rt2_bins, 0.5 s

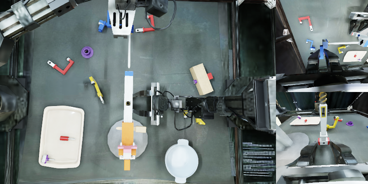R -1 -8 28, 1 97 -26, 100 -2 -1, 39. L 236 25 171, -4 -2 -100, -100 1 4, 13. Camera -3 -2 699, 7 -5 -100, 0 -100 5

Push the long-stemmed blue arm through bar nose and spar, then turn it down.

0 128 128 128 128 128 128 255 126 129 130 129 126 129 255
